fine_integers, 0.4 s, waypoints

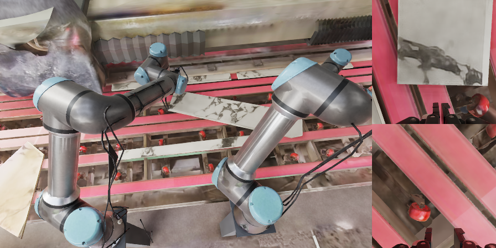R 558 -732 53, 15 -1 -99, -73 68 -12, 31. L 656 15 48, 0 0 -100, -95 33 0, 6. Camera -105 -40 1002, 50 -3 -86, -11 -99 -2
55810,-73246,5277,-12088,27466,-1006,3090,65617,1471,4812,-18223,25540,-31,606

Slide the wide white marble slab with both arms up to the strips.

50379,-72469,5357,-9684,28777,-557,3013,65366,1541,5102,-18020,25755,81,659
